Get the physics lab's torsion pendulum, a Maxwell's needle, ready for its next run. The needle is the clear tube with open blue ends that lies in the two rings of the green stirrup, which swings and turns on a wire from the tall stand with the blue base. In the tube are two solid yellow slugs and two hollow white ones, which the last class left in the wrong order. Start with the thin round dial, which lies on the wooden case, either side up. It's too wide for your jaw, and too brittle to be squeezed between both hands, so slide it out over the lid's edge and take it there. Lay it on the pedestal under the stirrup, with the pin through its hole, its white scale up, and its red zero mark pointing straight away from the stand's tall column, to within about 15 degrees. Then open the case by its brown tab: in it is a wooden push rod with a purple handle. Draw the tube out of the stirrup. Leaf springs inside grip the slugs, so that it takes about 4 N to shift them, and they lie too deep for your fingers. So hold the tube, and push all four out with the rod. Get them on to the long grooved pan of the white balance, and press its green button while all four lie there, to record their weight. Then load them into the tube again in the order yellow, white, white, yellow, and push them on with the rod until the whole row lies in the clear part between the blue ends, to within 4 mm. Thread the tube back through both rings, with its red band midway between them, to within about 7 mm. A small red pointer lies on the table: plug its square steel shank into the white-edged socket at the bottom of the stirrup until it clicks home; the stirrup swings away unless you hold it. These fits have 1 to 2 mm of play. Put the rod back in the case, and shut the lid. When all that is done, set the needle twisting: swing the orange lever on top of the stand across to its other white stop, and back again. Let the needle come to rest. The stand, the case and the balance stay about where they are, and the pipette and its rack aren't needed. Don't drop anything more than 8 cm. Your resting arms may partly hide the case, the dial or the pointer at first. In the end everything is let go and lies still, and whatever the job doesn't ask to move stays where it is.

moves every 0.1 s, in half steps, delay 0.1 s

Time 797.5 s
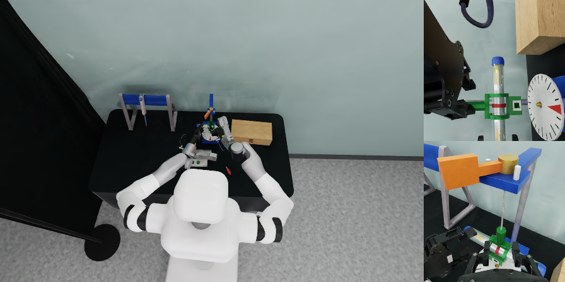C561 R505786433455533583588500548034e584774318 L487796437537510592503599488043e404776325

R548544395481502491500 L490476467474494459500
R548548393479502491500 L496470472469492452500
R550548393479502489500 L497466476467490448500
R548548393481502489500 L501466476467492446500
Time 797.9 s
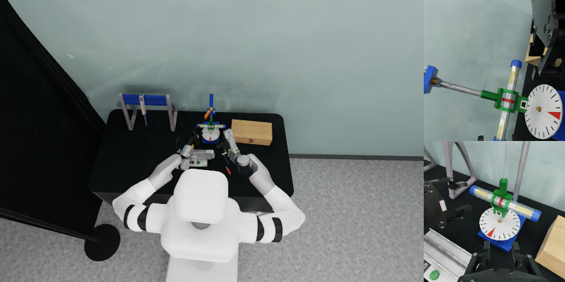C561 R515794413459546578589500546034e595773303 L485791431537517591532590470044e401778318

R548548393481502491500 L503466476467492448500
R548550391479502491500 L507472486467490448500
R550550391479502489500 L518474495469490446500
R548550393479502489500 L527482509467492446495
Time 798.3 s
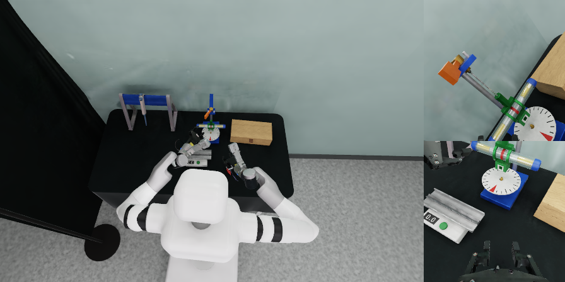C561 R525803391464559572590501544034e604767289 L486786427539525589565561454044e407783312

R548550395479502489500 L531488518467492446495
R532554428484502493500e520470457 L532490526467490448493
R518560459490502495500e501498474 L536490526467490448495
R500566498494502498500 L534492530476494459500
